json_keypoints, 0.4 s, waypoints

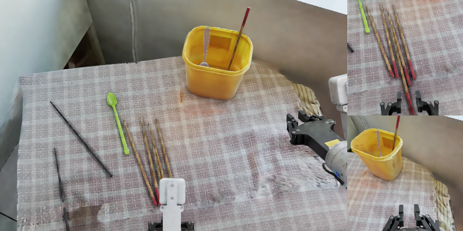R 437 -239 159, 81 15 -57, 15 -99 -4, 19. L 291 36 46, 61 -8 -79, -13 -99 0, 26. Camera 140 52 853, 44 -6 -90, -14 -99 0
{"right": {"points": [340.3, -257.1, 227.9, 434.1, -220.2, 159.9, 440.1, -258.6, 158.5]}, "left": {"points": [218.1, 45.4, 141.0, 288.4, 13.0, 46.5, 294.3, 58.4, 46.4]}}

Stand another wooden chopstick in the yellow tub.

{"right": {"points": [340.4, -257.2, 227.8, 434.1, -219.8, 159.8, 440.2, -259.1, 158.4]}, "left": {"points": [228.1, 45.0, 124.3, 298.6, 13.1, 29.8, 304.5, 58.4, 29.9]}}
